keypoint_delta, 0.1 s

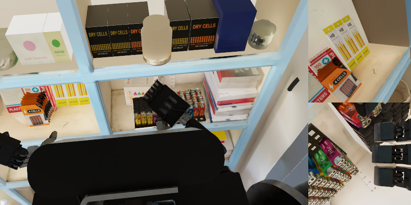R 0 849 650, 15 85 51, 16 48 -86, 20, tips -111 -70 127, -95 -95 123, -71 -112 123, -49 -131 116. L -507 799 497, -6 35 93, 100 -1 7, 114, tips -112 41 144, -161 174 130, -136 197 129, -109 216 121. Camera 950, -2 78 63, 100 2 0

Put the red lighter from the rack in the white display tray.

R499487480498496508503506486t500502502i492490505m492490505r493490505 L500500500500500500500500500t500500500i500499500m500499500r501499500
